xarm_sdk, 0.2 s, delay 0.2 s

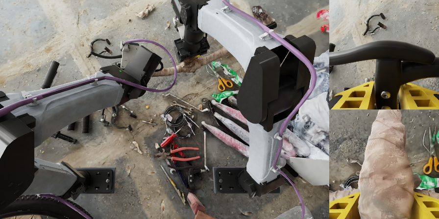R 435 -91 252, 12 -4 -99, 31 -95 8, 45. L 372 142 271, 65 37 -66, 13 -91 -39, 21. Camera 84 0 799, 26 0 -97, 0 -100 0
right.set_servo_cartesian([435.1, -91.3, 252.4, 175.7, -5.6, 18.4])
right.set_gripper_position(413)
left.set_servo_cartesian([371.6, 142.2, 271.1, -149.8, -39.8, -12.6])
left.set_gripper_position(188)

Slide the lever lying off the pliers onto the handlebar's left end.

right.set_servo_cartesian([422.9, -58.1, 252.2, 179.7, -5.9, 18.2])
right.set_gripper_position(1)
left.set_servo_cartesian([363.7, 145.0, 289.9, -157.8, -42.9, -14.3])
left.set_gripper_position(0)
